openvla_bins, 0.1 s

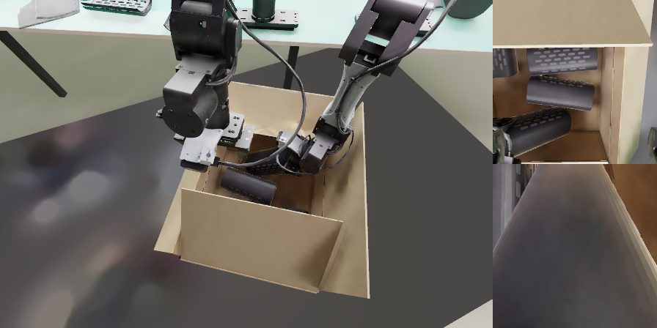R 149 -14 784, -43 27 86, 37 -82 44, 90. L -61 -24 477, -2 62 78, -98 -18 11, 98. Camera 378, -1 -47 -88

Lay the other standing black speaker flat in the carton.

129 127 128 129 128 128 126 128 128 128 128 128 128 255
